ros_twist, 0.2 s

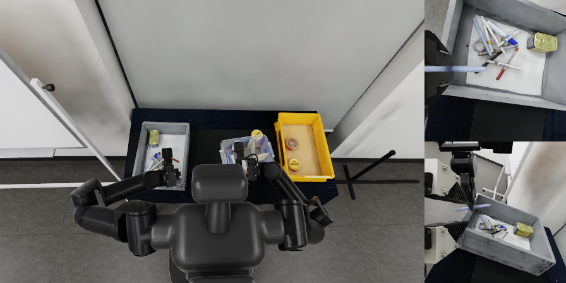R 354 80 245, 20 82 -54, 32 -57 -76, 36. L 358 209 179, 35 6 -93, 14 -99 -1, 8. Camera -124 36 1492, 46 -3 -89, -2 -100 2

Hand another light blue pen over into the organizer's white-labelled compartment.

right_twist: {linear: {x: -0.025, y: 0.048, z: 0.006}, angular: {x: 0.13, y: 0.01, z: 0.03}}
right_gripper: {position: 0.036}
left_twist: {linear: {x: -0.029, y: -0.014, z: 0.012}, angular: {x: 0.08, y: -0.06, z: -0.39}}
left_gripper: {position: 0.000}
